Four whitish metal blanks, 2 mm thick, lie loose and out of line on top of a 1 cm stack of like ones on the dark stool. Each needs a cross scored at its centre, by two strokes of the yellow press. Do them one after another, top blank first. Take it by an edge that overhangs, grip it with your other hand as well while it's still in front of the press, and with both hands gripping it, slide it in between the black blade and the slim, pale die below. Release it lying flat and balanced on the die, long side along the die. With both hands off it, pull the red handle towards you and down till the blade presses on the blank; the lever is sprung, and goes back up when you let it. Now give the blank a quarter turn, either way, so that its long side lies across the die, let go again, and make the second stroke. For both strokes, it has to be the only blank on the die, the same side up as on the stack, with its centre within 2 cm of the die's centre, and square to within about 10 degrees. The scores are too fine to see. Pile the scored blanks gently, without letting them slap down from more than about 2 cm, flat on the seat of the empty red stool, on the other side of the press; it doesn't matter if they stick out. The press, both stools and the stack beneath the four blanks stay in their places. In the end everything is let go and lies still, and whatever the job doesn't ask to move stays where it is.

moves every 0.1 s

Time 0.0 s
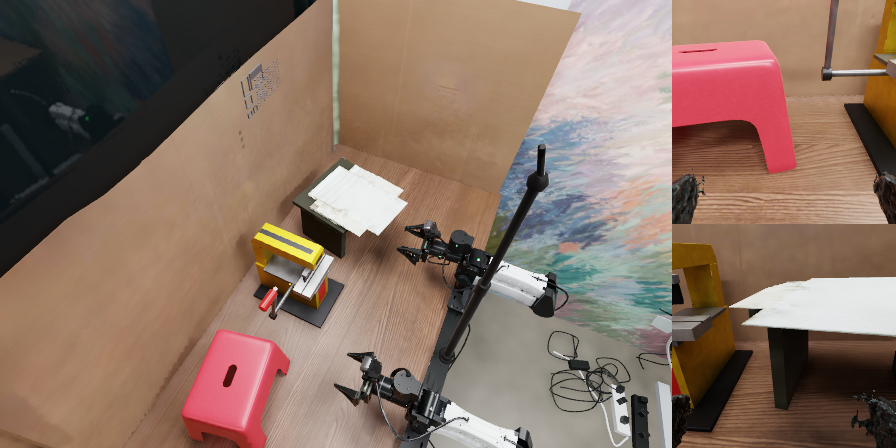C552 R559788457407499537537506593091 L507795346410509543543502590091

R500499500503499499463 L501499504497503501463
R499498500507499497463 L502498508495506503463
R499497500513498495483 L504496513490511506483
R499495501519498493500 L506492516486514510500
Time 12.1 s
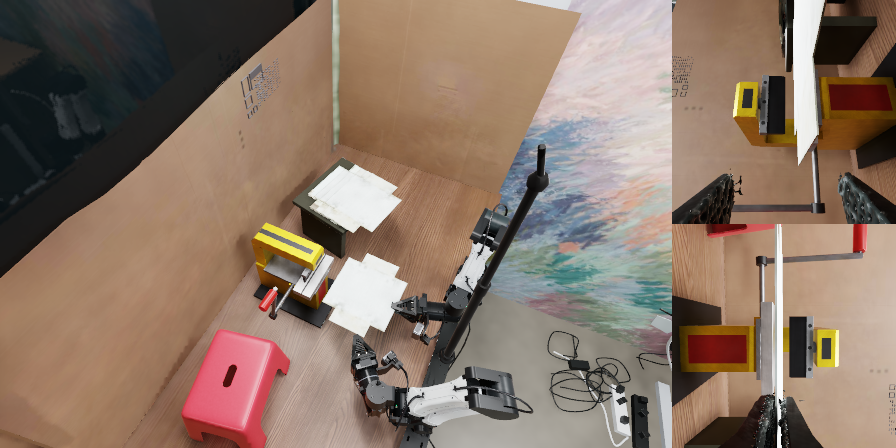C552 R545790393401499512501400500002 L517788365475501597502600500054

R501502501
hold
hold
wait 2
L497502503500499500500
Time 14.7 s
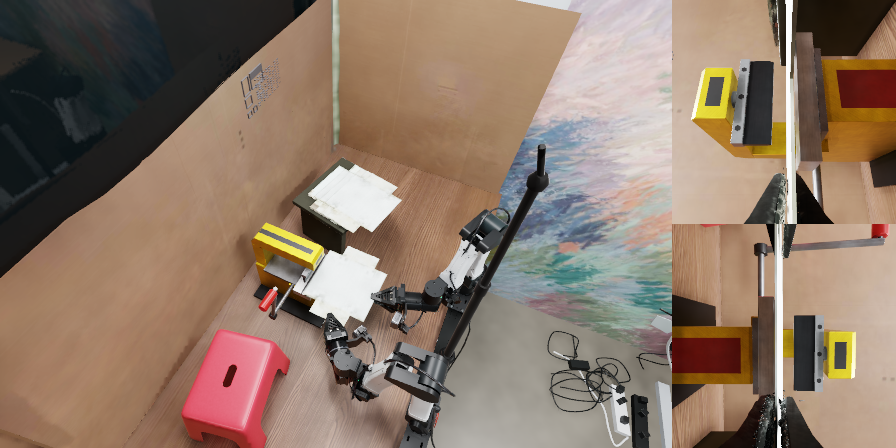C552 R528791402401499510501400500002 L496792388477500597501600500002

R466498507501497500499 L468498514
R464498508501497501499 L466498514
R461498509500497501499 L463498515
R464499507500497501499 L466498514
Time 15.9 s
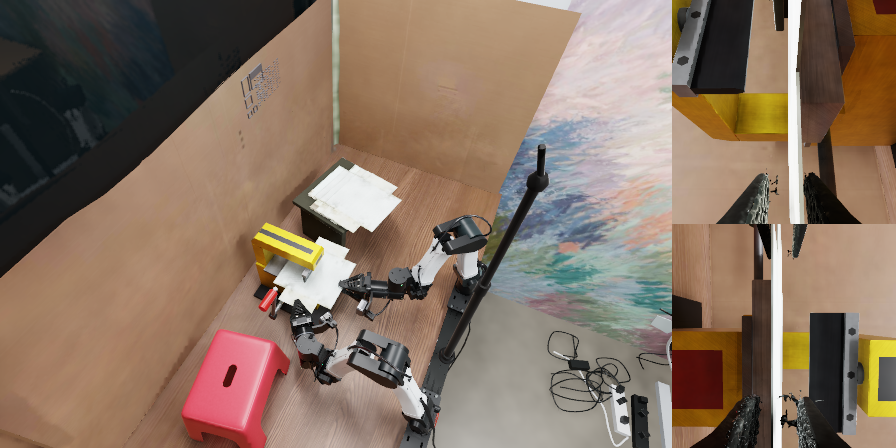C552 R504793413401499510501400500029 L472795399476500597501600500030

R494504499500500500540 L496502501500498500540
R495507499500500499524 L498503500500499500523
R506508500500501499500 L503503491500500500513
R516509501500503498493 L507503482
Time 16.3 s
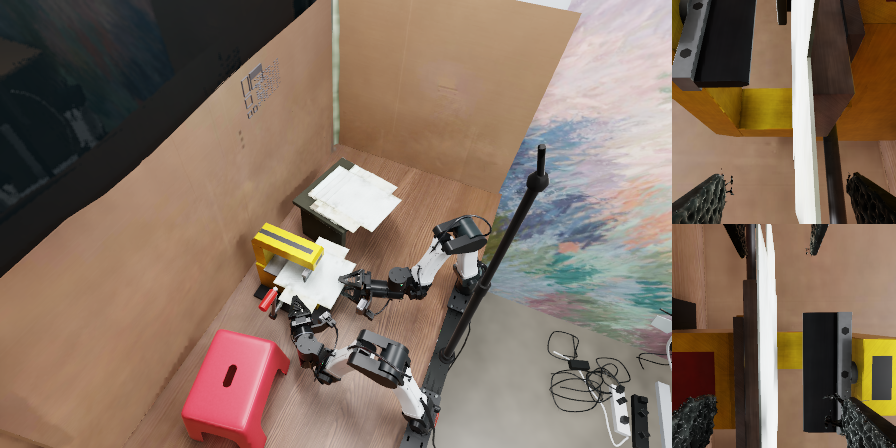C552 R504792414401498510502400501063 L471794399474499597500600501063

R529510498501505497490 L509501474498499498500
R537508493500507498495 L511498467496497497500
R531501481499509500500 L510483473495496499500
R523502474499513499500 L509475480494495500500
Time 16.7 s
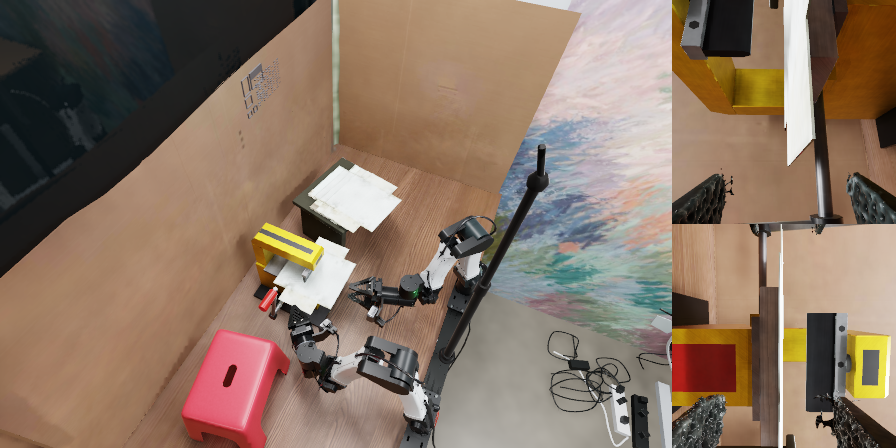C552 R514794407401499513501400500054 L471793391469506595506600496063

R515503479499513499500 L507479486495495501500
R510502479499515499500 L504479487494492501500
R508505476499515499500 L501482486493490499500
R509507471500514498500 L499477487493489501500
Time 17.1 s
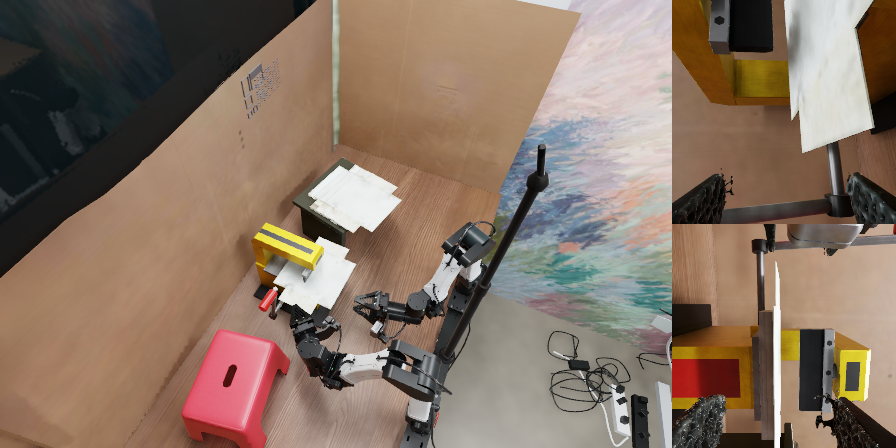C552 R517793395402499522501400500054 L473788387463515592511599489063

R508507475500513499500 L496467485492486501500
R508506479499512499500 L492460484490483500500
R506507489500510499500 L491450483489480502500
R504506497500507499500 L489445481489478503500
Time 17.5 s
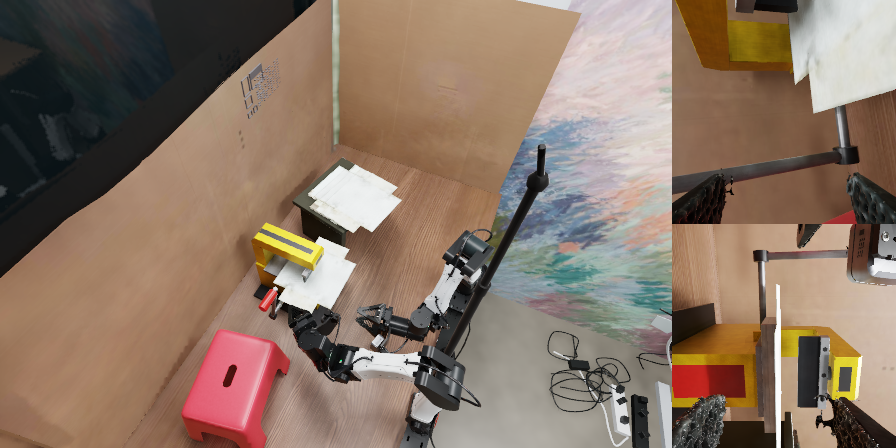C552 R519793388404499529501400500054 L471781382451529583521596479063

R502507502500505499500 L491449483489479500500
R501507500500503499500 L491452484489479498500
R501507498 L491455485490479497500
R500507497 L491455486491479497500
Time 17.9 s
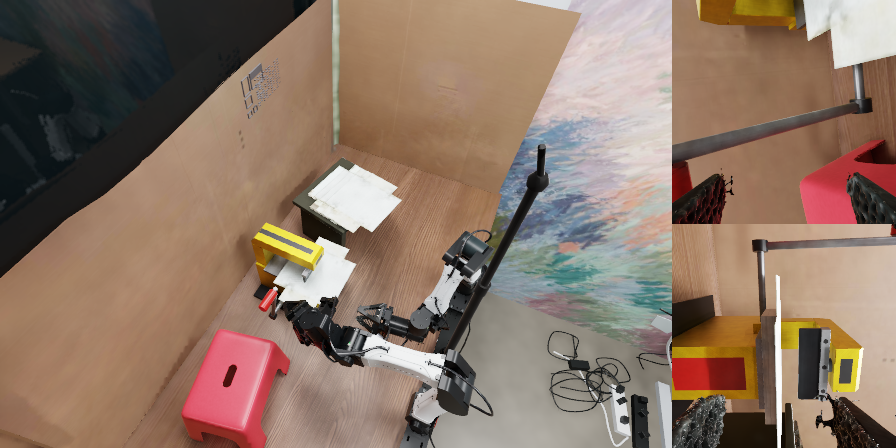C552 R519793389406499533502400501054 L470768378439544566532590470063

R501506497 L488458488492479495500
R500503498 L484463490493479493500
L478476496494480490500
L475486499495481489500
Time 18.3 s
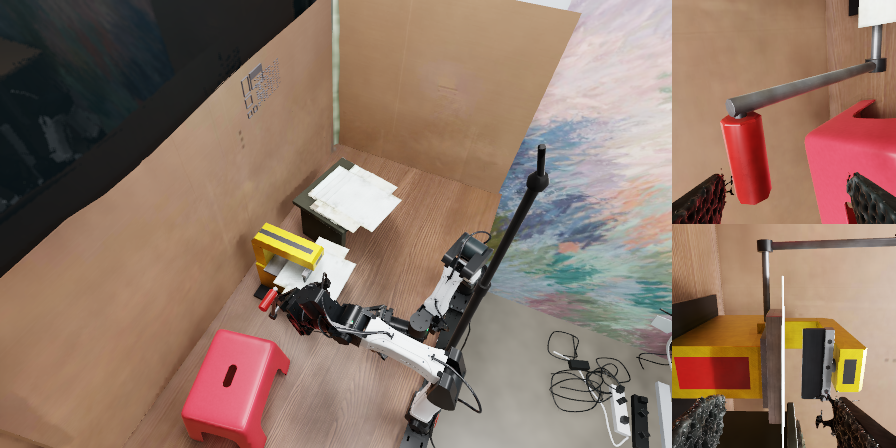C552 R519794388406499534501400500054 L467754374432556547545583467063

L473494505497485491500
L473499509499489493500
L476507511501493496500
L481511512501496497500
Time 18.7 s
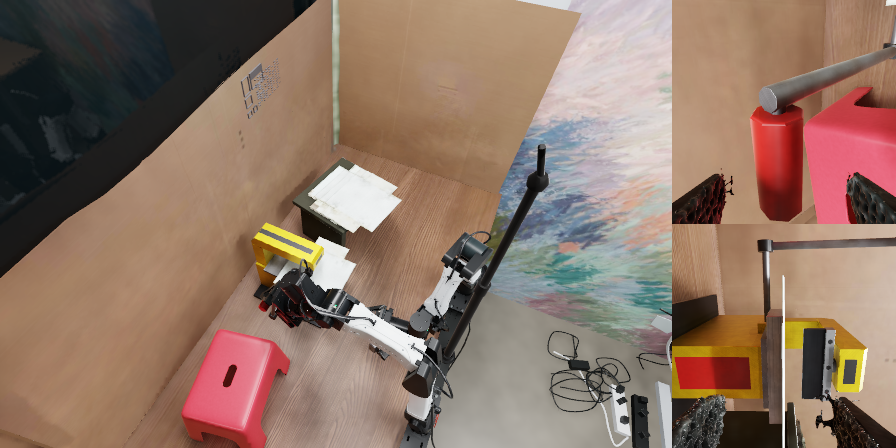C552 R519794388406500534501400500054 L457754376432564536556577470063

L485512511501498498500
L488509511
L491507510
L493507509502500499465
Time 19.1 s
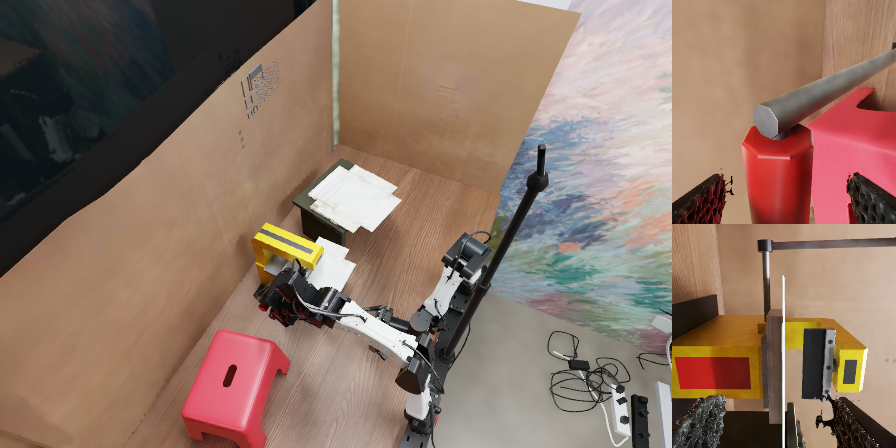C552 R519794388406500534501400500054 L454756378432565535557576470063

L493506509502500499465
L493507509502500499484
L493508510
L493508509
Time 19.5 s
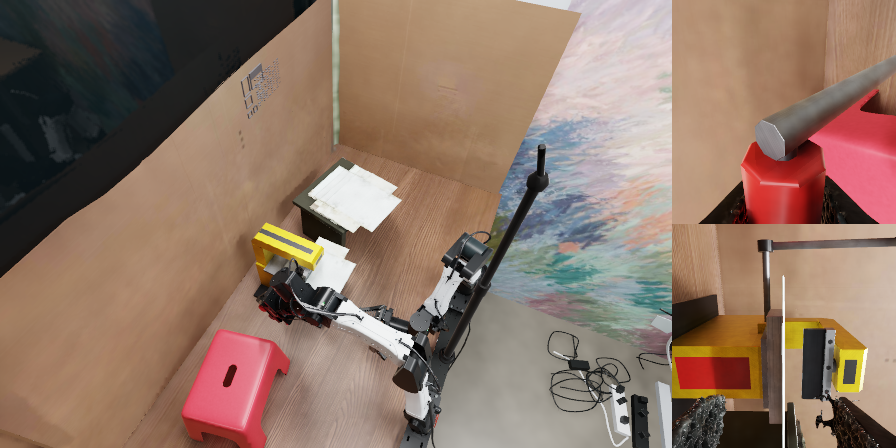C552 R519794388406500534501400500054 L452758379432564535557576470029

L495507508
L497504507
L498502507
L499502506
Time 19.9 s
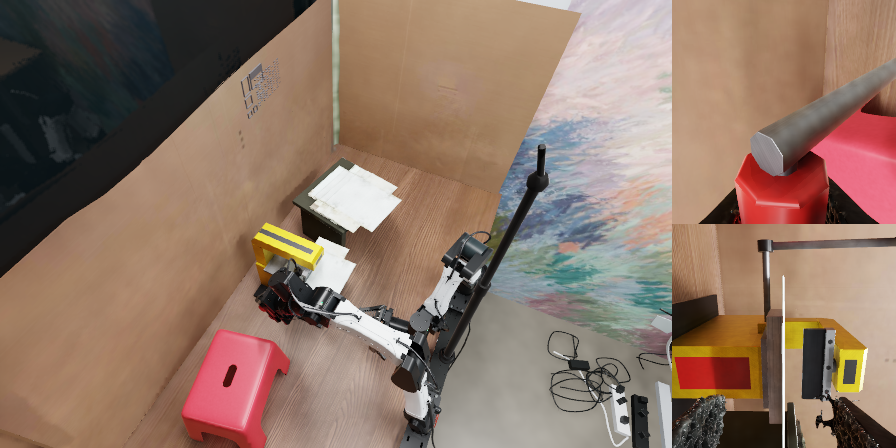C552 R519794388406500534501400500054 L451758379432565535557576470029

L499503506
L499503506
L499504505
L499503504
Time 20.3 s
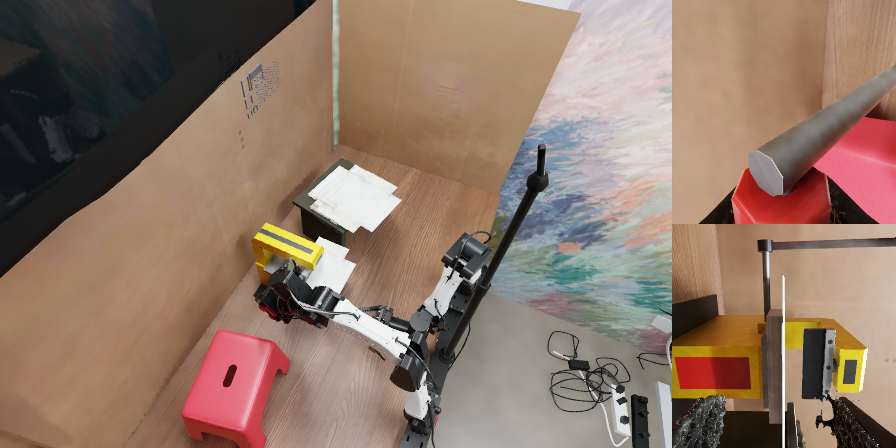C552 R519794388406500534501400500054 L450759380432565535558576471029

L500500502
L500498501
hold
hold
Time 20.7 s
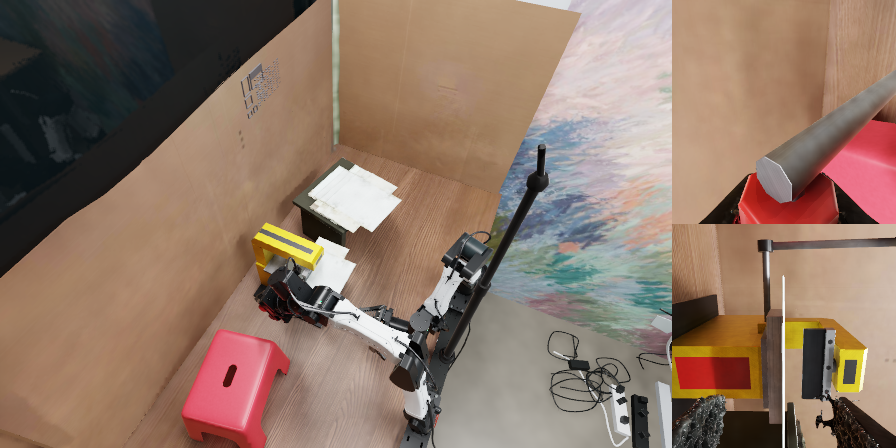C552 R519794388406500534501400500054 L450759381432564535558576471029

hold
hold
L507502497500500501500
L513504494
L527511486501500502500
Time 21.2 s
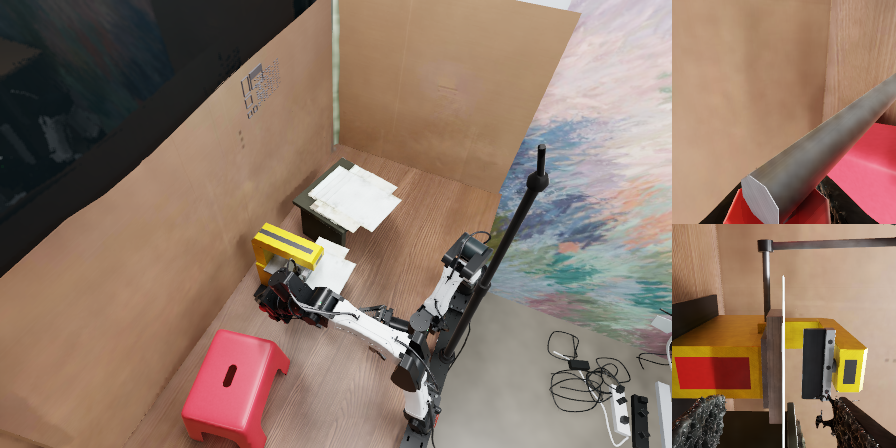C552 R519794388406500534501400500054 L451760381431563536556578472029

L538509480502500503500
L537509481
L535515482500500501500
L535521482501500503500
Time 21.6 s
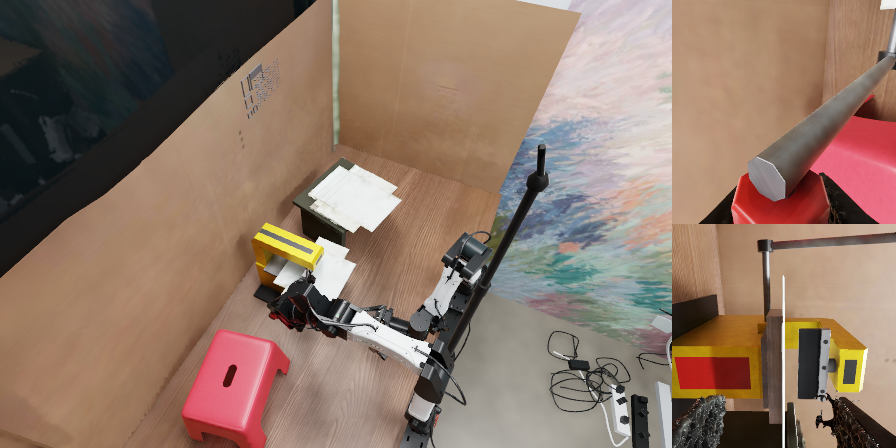C552 R519794388406500534501400500054 L460762376428557538552582475029

L539526480500500502500
L539530480500500501500
L537532481500500501500
L534532483500500501500
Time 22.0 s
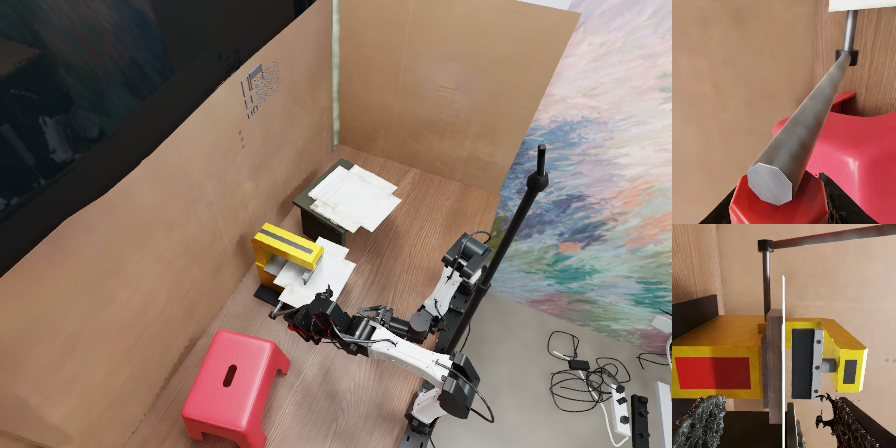C552 R519794388406500534501400500054 L470769371425553540548585477029

L532535484500499501500
L531538484500499501500
L533542483500500501500
L525532488
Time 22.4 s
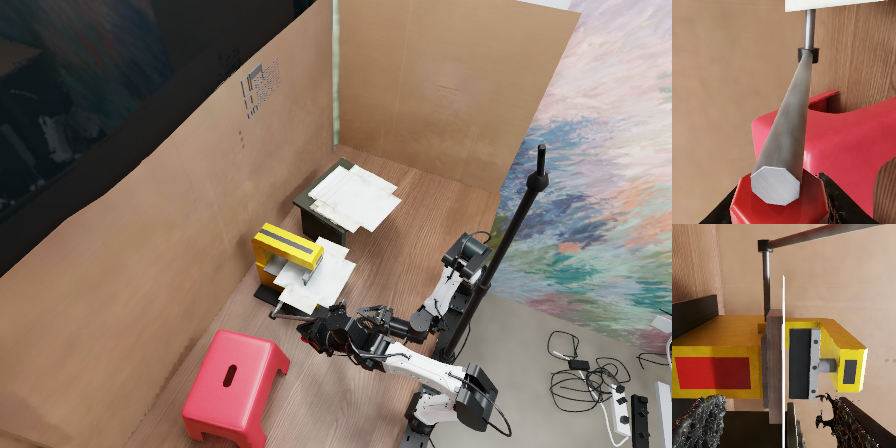C552 R519794388406500534501400500054 L478777367423549540544587479029

L523534489500500500500
L521538489501500502500
L524544488500500501500
L522548489
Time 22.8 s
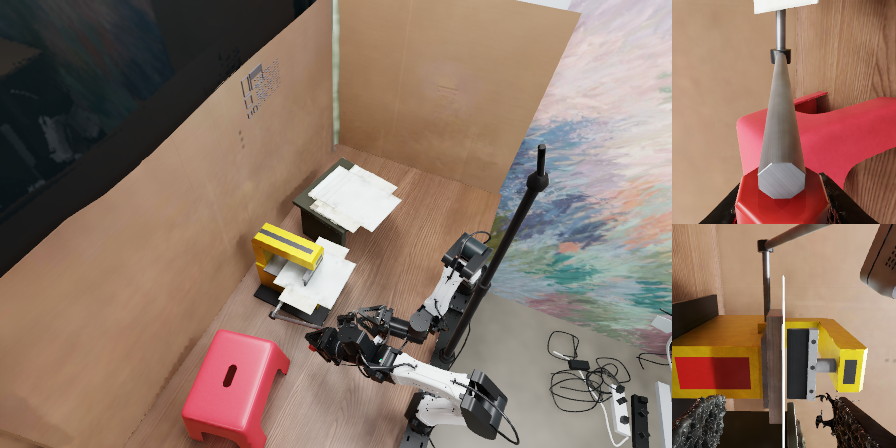C552 R519794388406500534501400500054 L483787364420544542540590481029

L518548490499500499500
L514537492
L514538492498500497500
L513535493
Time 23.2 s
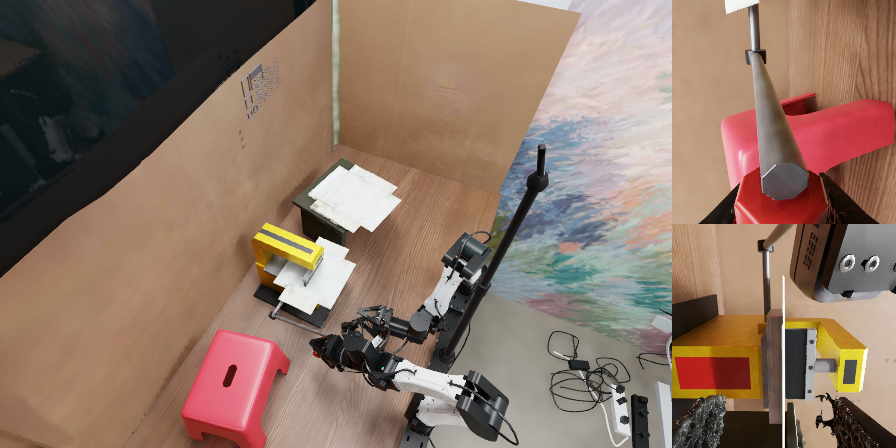C552 R519794388406500534501400500054 L486794363419540543537591483029

L514540493497500496500
L514542492496500494500
L515547492495500492500
L516547492494500490500
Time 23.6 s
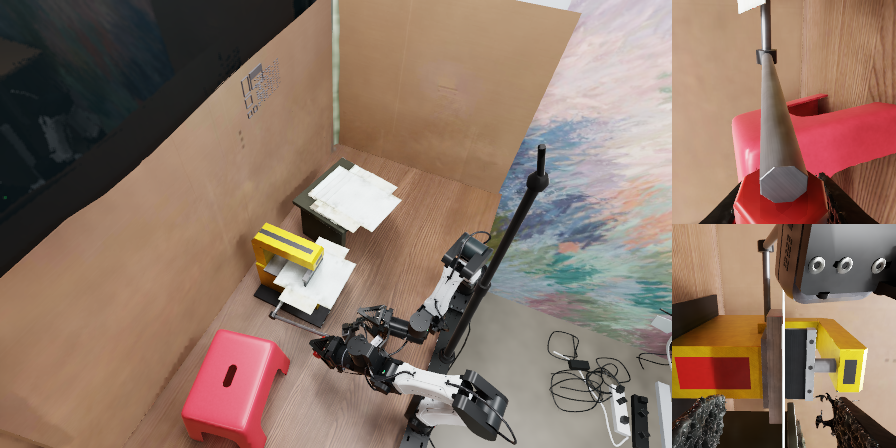C552 R519794388406500534501400500054 L485794363417534544531594487029

L517551491493500489500
L517552491493500489500
L518554491493500488500
L519556490492501487500
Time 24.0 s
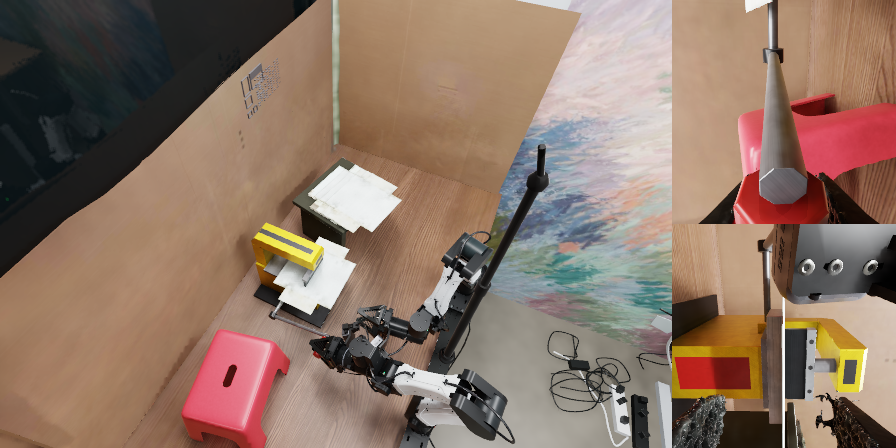C552 R519794388406500534501400500054 L485794363415530544528595488029

L520558490492501486500
L520560490492501486500
L520560490491501485500
L520560490490501484500
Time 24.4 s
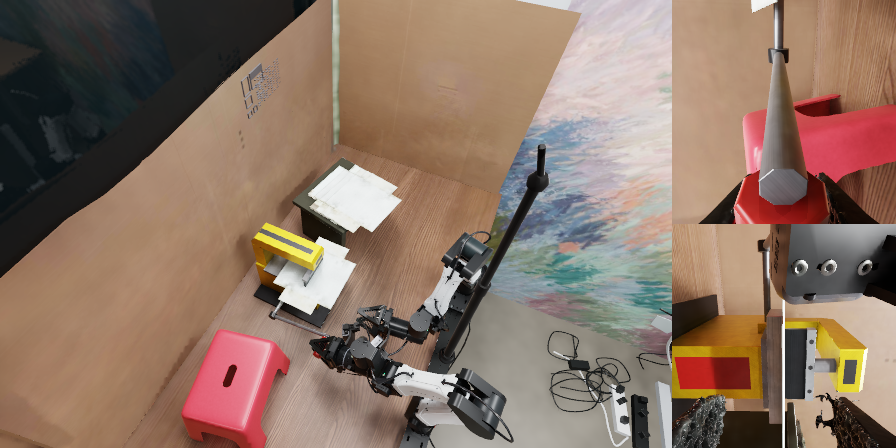C552 R519794388406500534501400500054 L485794363415527544525596490029

L521560490490501484500
L520560490490501484500
L520560489490501484500
L521560490490501483500
L521560490490501483500
L521560490490501484500
L519551491490501483500
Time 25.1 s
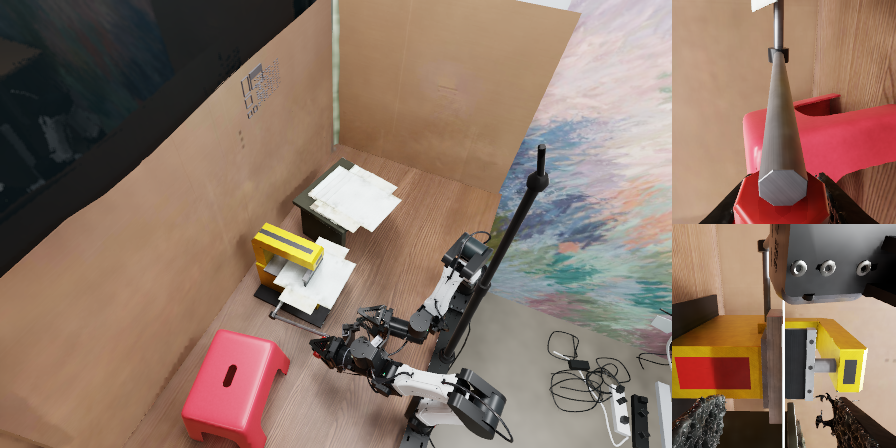C552 R519794388406500534501400500054 L485794363414528544526596490029

L517543492490501483500
L514528493491501484500
L510514495492501486500
L508509496494502488500
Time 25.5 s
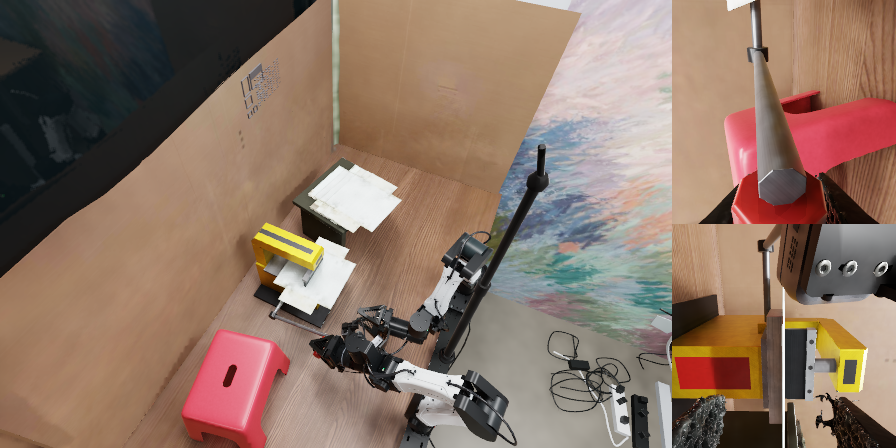C552 R519794388406500534501400500054 L485795363418540541536592483029

L505496498497501492500
L502483500499502495500
R493500502500505500500 L497473504499502496500
R485500503500509500500 L491463507501502498500
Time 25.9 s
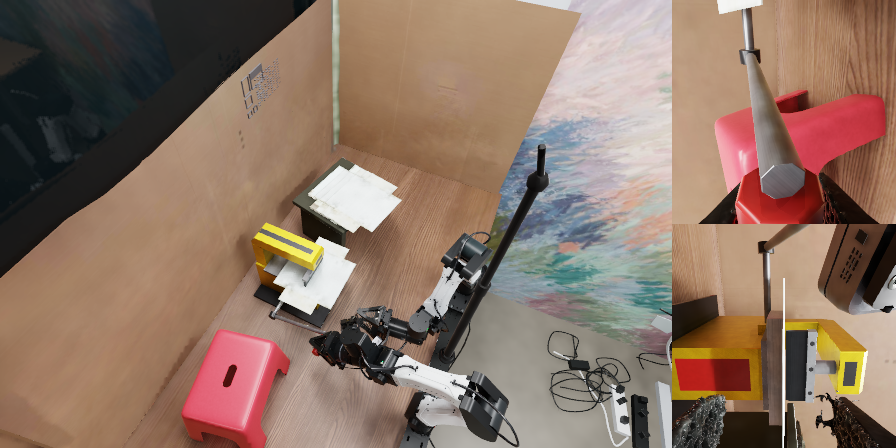C552 R518794387406500534500400500054 L485790364422548540543588478029

R475499505500514500500 L485461508500501498500
R471499508499517500500 L482467509499501496500
R470498511499519501500 L482472508499501495500
R467498510498520502500 L479473509499501495500
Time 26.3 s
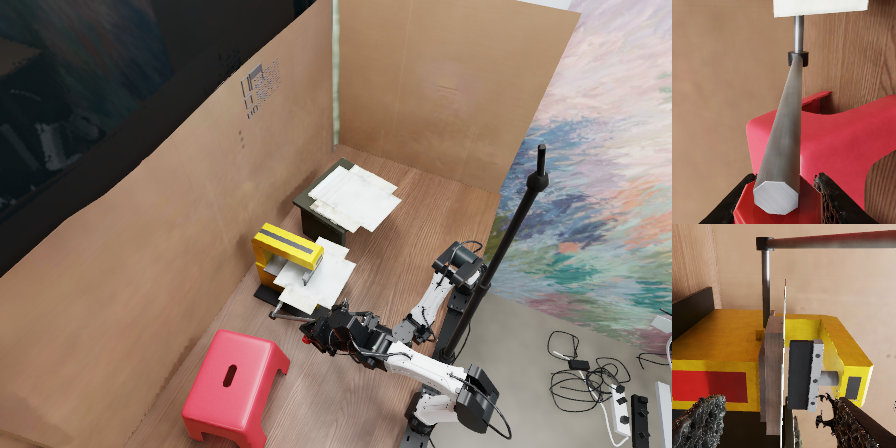C552 R507794385412500547499400498054 L479777368424552539546586476029

R464499508498520502500 L477475509499501495500
R466499508498519502500 L477478509499501496500
R466498509497518503500 L478481508499501495500
R465498509497517503500 L477483508499500495500
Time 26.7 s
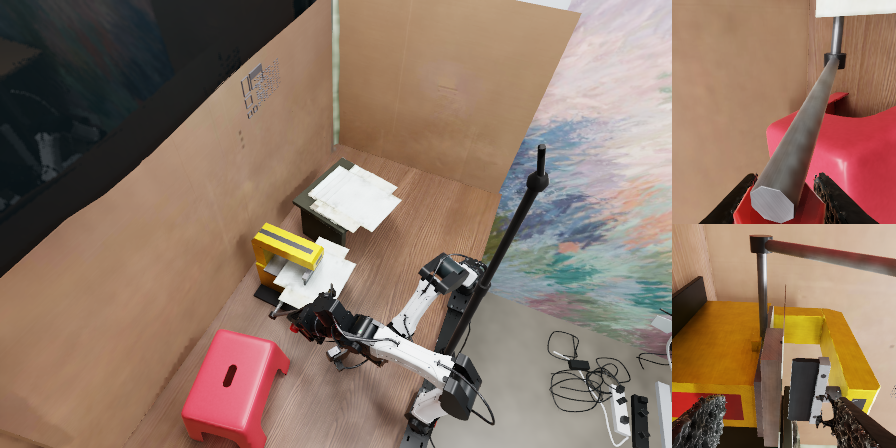C552 R494794384420500560498400497054 L470768372426556538550583475029

R472499509497514503500 L481486506499500496500
R476500517497511503500 L478487508499500496500
R477499522497508504500 L474487510498501494500
R477500524498507503500 L473488510499501495500
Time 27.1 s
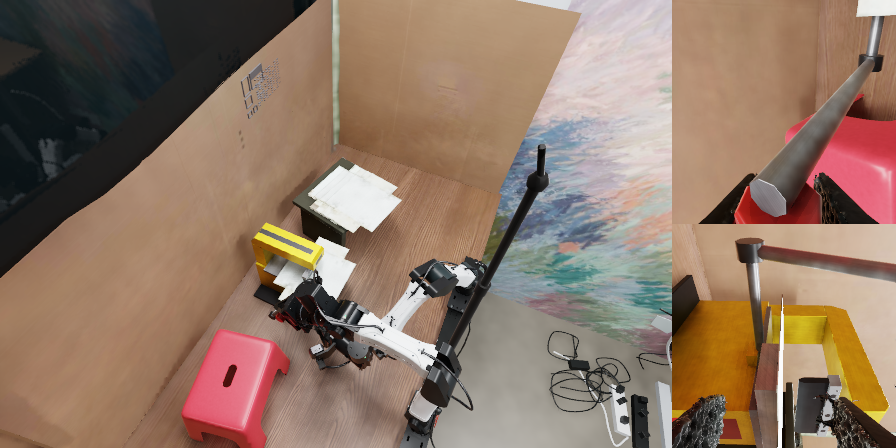C552 R486794386425500567499400499054 L463763376428559537552581473029

R480501524499505501480 L472491510499501495500
R483502520500503500480 L471492510499501494500
R488501513500501500460 L474495509499500495500
R492502508500500500465 L479499506499500496500
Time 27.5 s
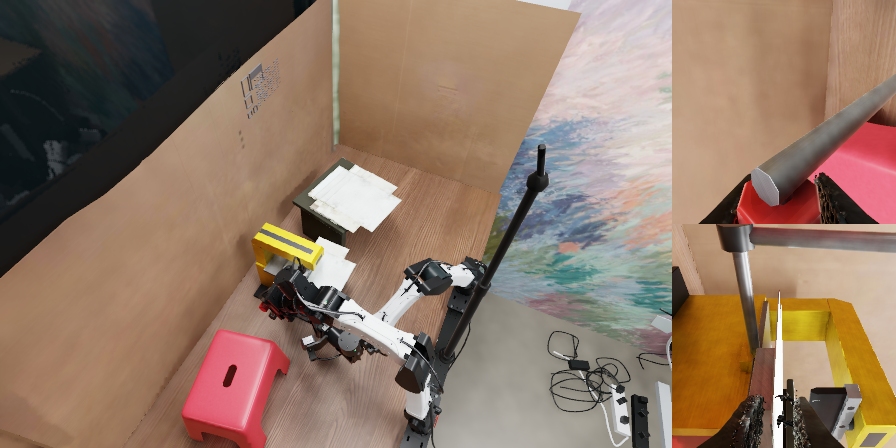C552 R481794393429500570500400500008 L452759382431563536556578471029

R495502505500500500486 L490502500
R496501504 L495501498
R499501500500495500500 L499500496
R502501497500490500500 L499499495
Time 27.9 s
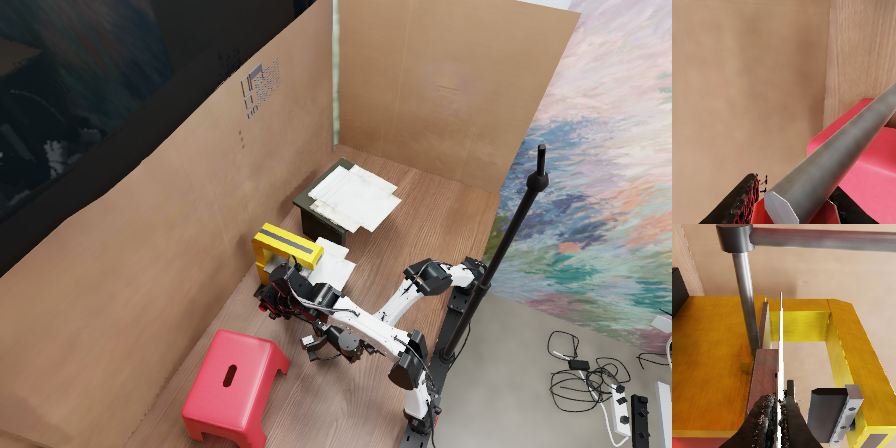C552 R481794393428499570501400500002 L451759383432564535557576471029

R510502495501482499499 L499500495
R516500495501477499499 L499501497
R521500496501474499499
R524500496501472499499
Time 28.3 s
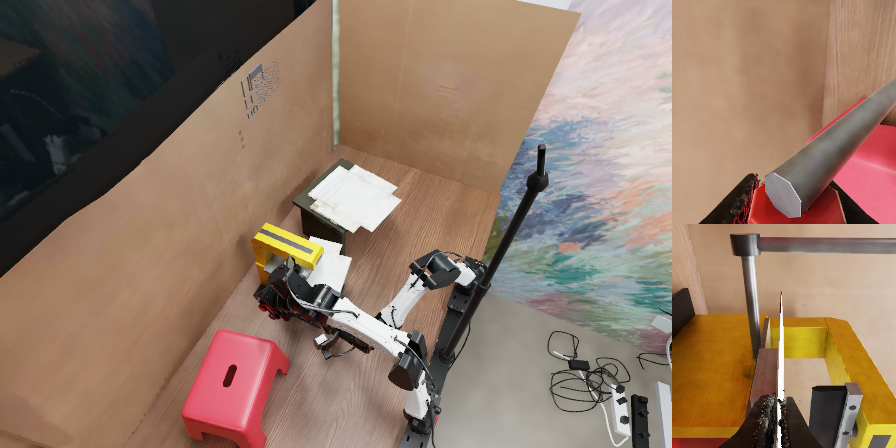C552 R487794393415499553501400500002 L450759382433565536558576471029

R526500497501471499499
R527500498501471499499
R527500499501471499499
R527500499501470499499
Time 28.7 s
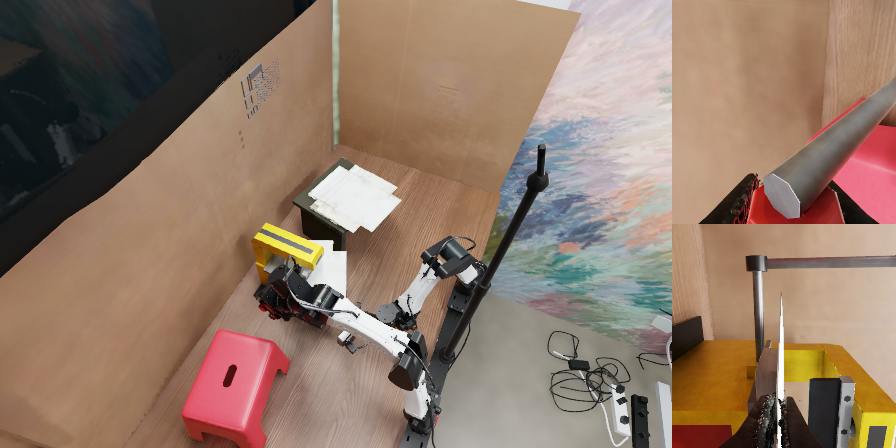C552 R496794393404499528501400500002 L450759382433565536558576471029

R527500502501470499499
R527500503501469499499
R527500503501469499499
R528501504501468499499
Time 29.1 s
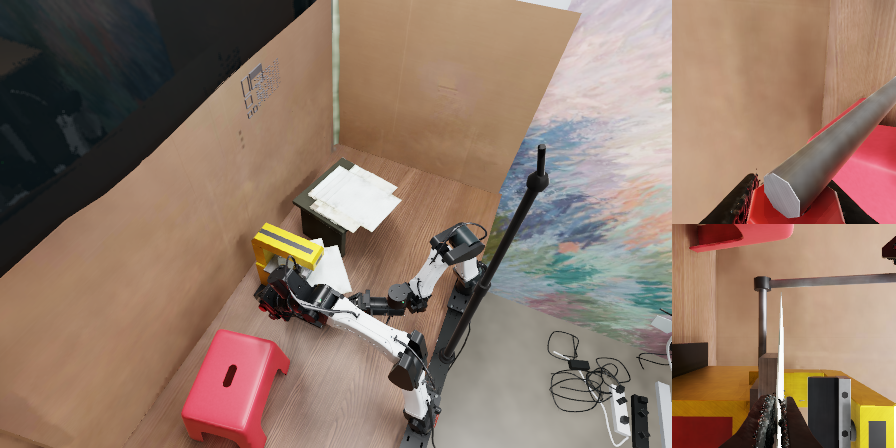C552 R504794397400499500501400500002 L450759382433565536558576471029

R529501504501468500499
R530501505501467500499
R529501506501467500499
R529501507501467499499
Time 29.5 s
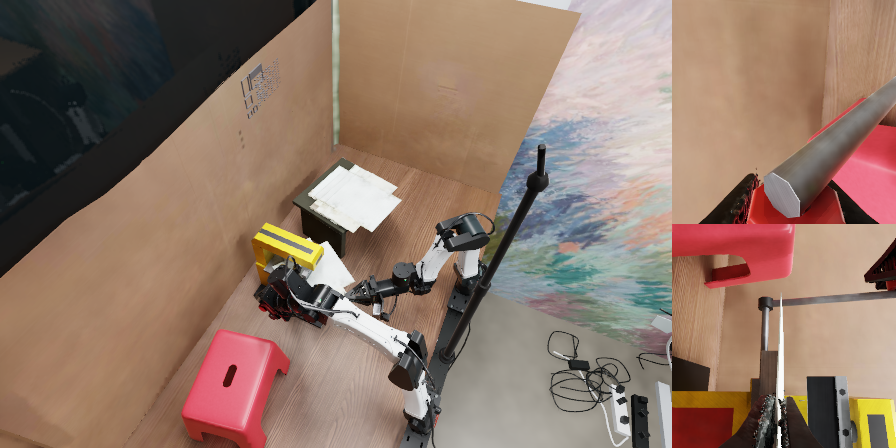C552 R510794404404499473501400500002 L450759382433565536558576471029

R528501510501469499499
R527501512501470499499
R525501514501471500499
R523501512501472500499
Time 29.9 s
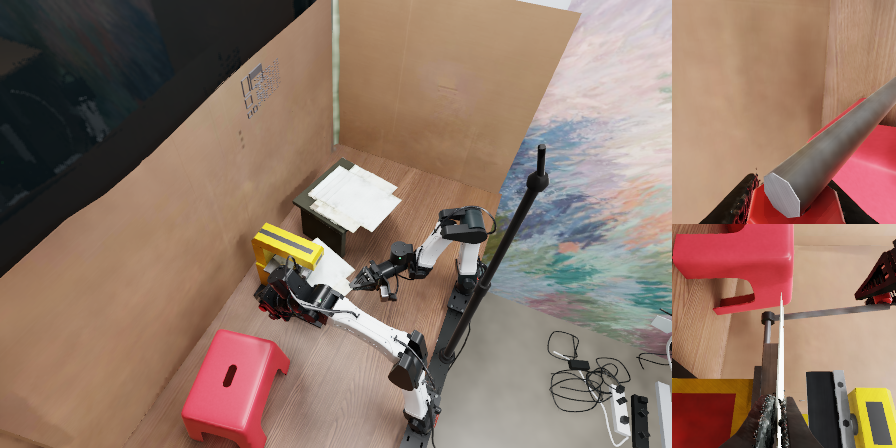C552 R515794412413500451500400500002 L450759382433565536558576471029

R519501506501477500499
R514500503501480500499
R512500502501482500499
R511500502500482500499
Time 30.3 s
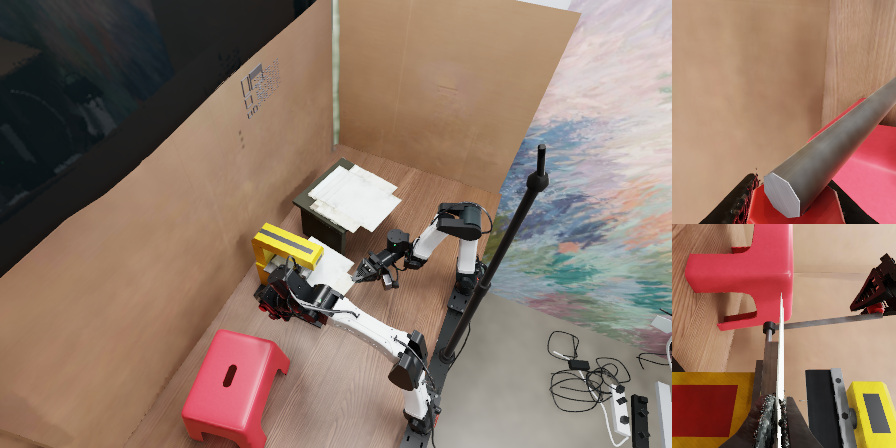C552 R516794418421500439500400500002 L450759382433565536558576471029

R511500500500484500499
R510500497500487500499
R509500497501489500499
R507500498501491500499
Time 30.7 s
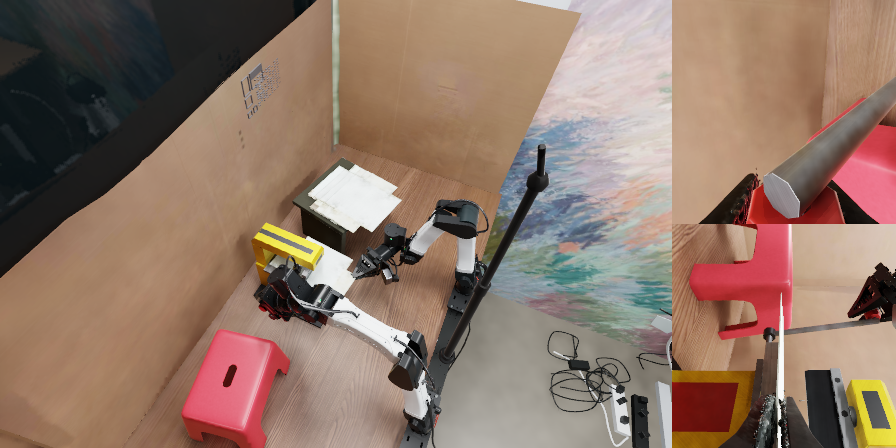C552 R517794421425500433500400500002 L450759382433565536558576471029

R506500500500491500499
R506501501500492500499
R506501499500493500499
R506500497500494500499
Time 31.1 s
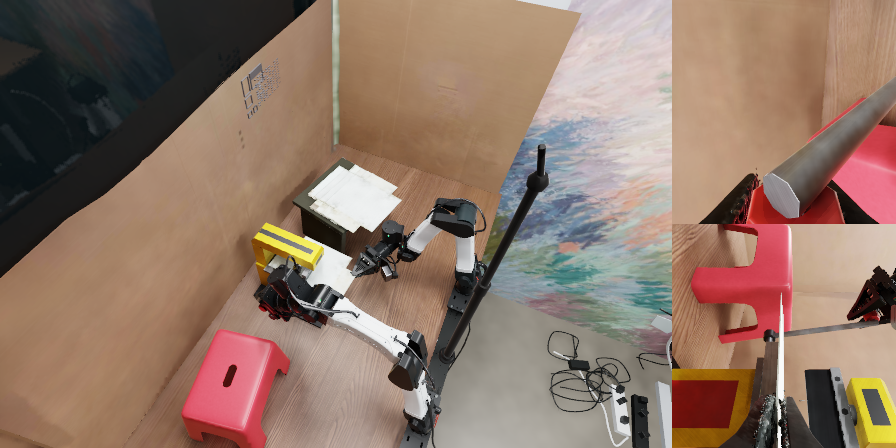C552 R517794422428500431500400500002 L450759382433565536558576471029

R506500496500495500499
R506500495500495500499
R506500495500496500499
R506500495500496500499
R506500495500496500499
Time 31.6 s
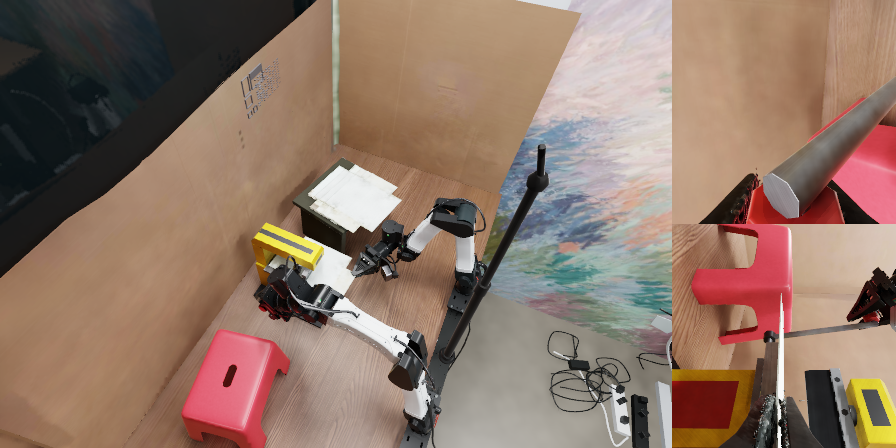C552 R517794422429500430500400500002 L450759382433565536558576471029

R506500495500496500499
R504500496
R503500498
hold
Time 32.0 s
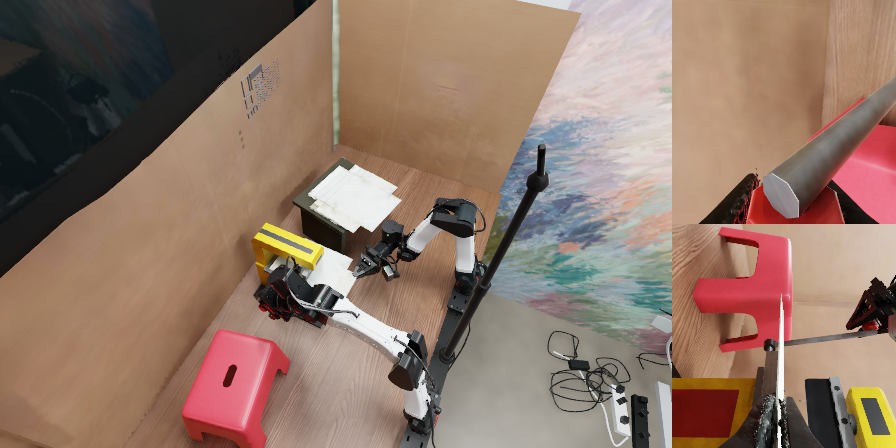C552 R518794421431500428500400500002 L450759382433565536558576471029

hold
hold
hold
R500500500500501500540
R500500500500501500540
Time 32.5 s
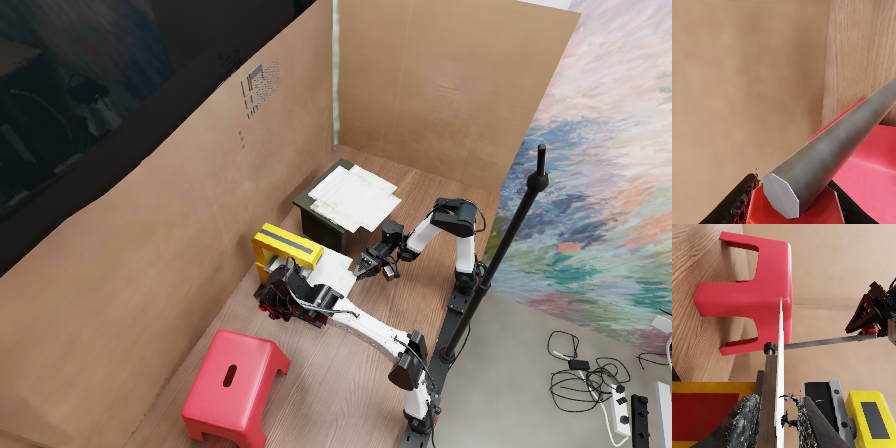C552 R519794420432500426500400500029 L450759382433565536558576471029

R498500502500502500535
R497500503500503500514
R505500510500503500506 L507502497501500501500
R513500517 L513503493
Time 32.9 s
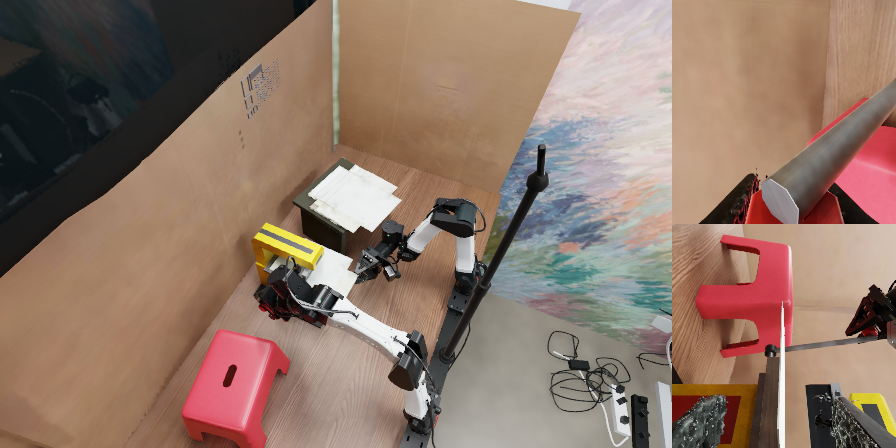C552 R520795421432500426499400501053 L450760382433565536558576471029

R517500520501504500500 L526508486501500503500
R517496519501504501500 L538504481502500505500
R512496512501503502500 L535504482502500503500
R506498508500508501500 L534509483502499503500
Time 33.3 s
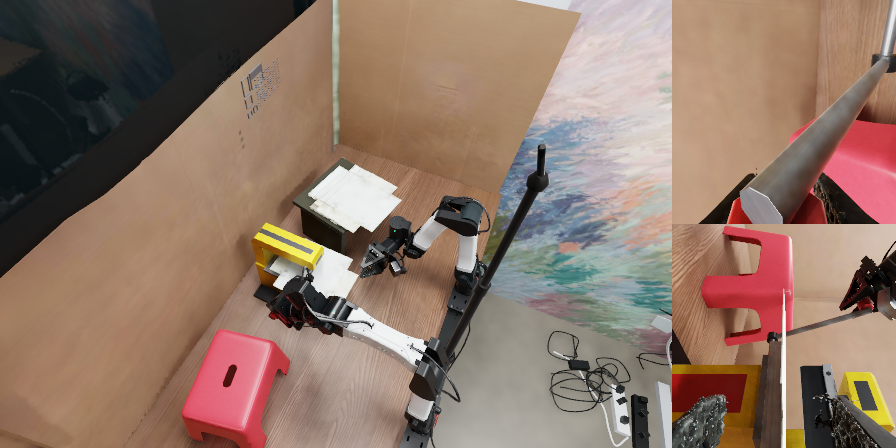C552 R525795426430500429500400500053 L458763378430561538554579473029

R502498507500514501500 L534514483502499504500
R498498508500518500500 L537519482501499503500
R494497507500522500500 L537522483502500503500
R494497503499524500500 L536525483502500504500
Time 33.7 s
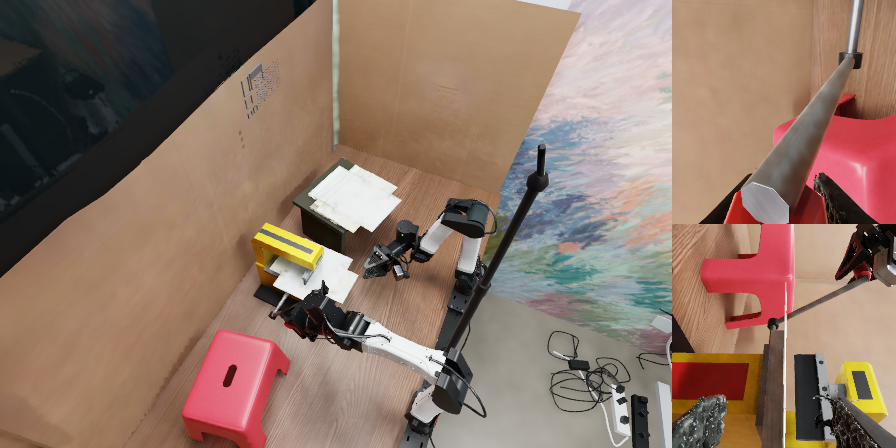C552 R526795425421500439500400499053 L468768372427556539550583475029

R494497504499523500500 L534525485501500503500
R493498507499524500500 L532528486501500503500
R493498509499524500500 L530530487502499504500
R495498508498524500500 L532535485501499504500
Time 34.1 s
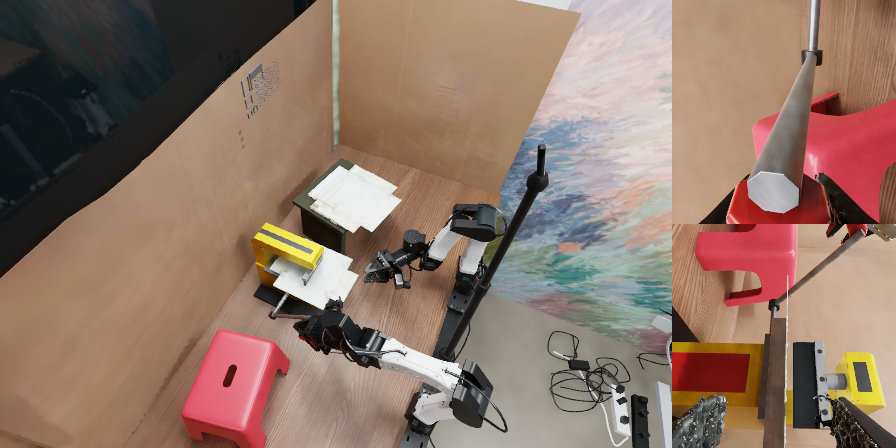C552 R526795422412501453500400499053 L477777367424551541546586478029

R495497511498520500500 L524526489
R496498512498521500500 L522528491501499502500
R497498512498522501500 L521531493502500504500
R499499511498522501500 L523538491
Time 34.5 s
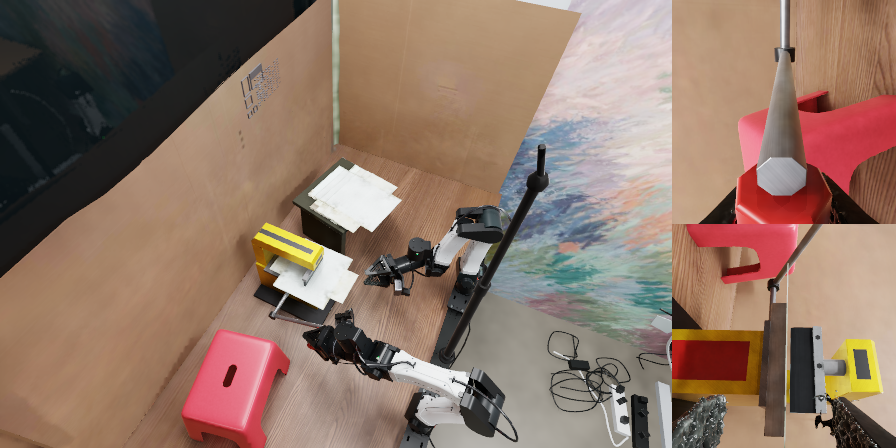C552 R527795420406500466500400499053 L482786364422546542542589480029

R500498514498524500500 L521541493500500501500
R501498515498525500500 L518541494
R501497516498521500500 L515532496
R500501517498517500500 L514532497
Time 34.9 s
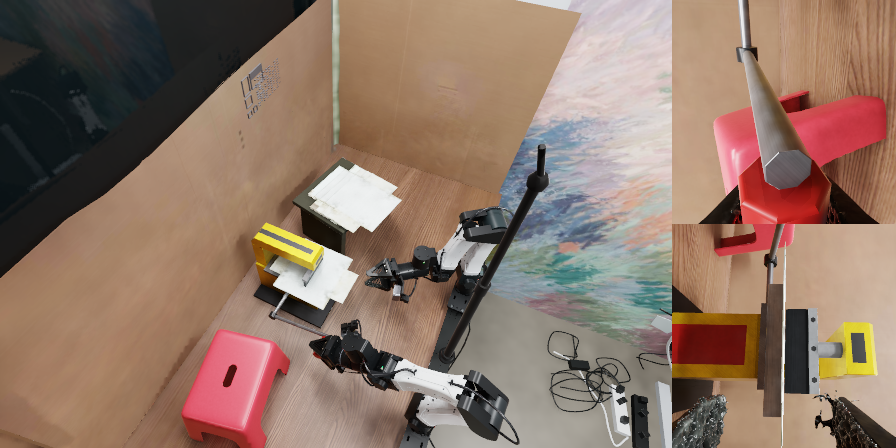C552 R527795420402500481501400499053 L485795362420544542540590481029

R500501515498513500500 L513529498
R500501510498510500500 L515536497
R500502508499508499500 L516542496498500495500
R500502507499507499500 L517546495496501493500
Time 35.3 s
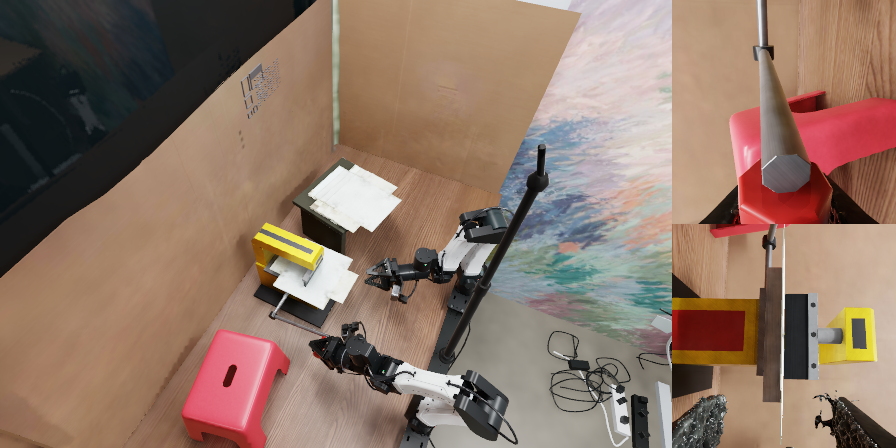C552 R527794422401499488501400499053 L485794363417535543531594485029

R500501507499506499500 L517547495495501490500
R501501506499505499500 L518549495494501489500
R501501506499504500500 L519551494494501488500
R500500504498503500500 L520552494494501488500
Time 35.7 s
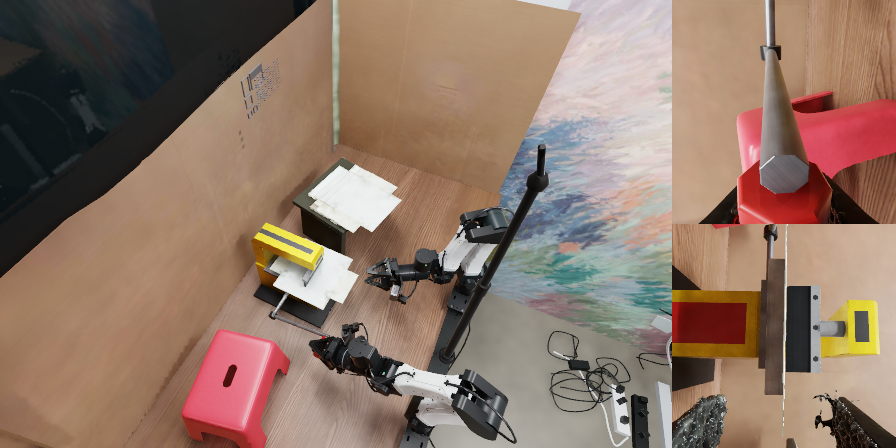C552 R527795423400500492500400499053 L485794363416531544528595487029

R500500502 L520555493494500487500
L521558493494500486500
L521560493493501485500
L522560493493501484500
